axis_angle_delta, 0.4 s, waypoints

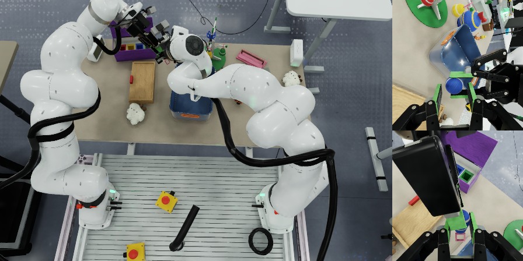R 599 137 183, 52 45 -73, 69 -72 4, 36. L 606 153 193, -32 -68 -66, -52 -46 72, 51. Camera -184 -23 1149, 39 0 -92, 3 -100 2

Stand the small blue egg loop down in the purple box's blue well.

right position: 0.0 0.0 0.0; gripper: 3.5
left position: -0.5 -1.2 -1.3; rotation: 0.77 -0.12 -0.62 0.5; gripper: 5.0
